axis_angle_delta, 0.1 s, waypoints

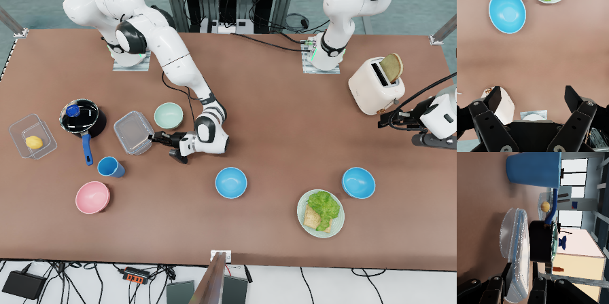R 488 -318 71, -14 -97 -21, -2 -21 98, 29. L 565 525 399, -17 -6 -98, -5 -100 7, 89. Camera 868 35 1036, -32 -1 -95, -2 100 0

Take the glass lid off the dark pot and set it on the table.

right position: 0.0 1.0 3.0; rotation: -0.47 0.64 -0.61 0.8; gripper: 3.2
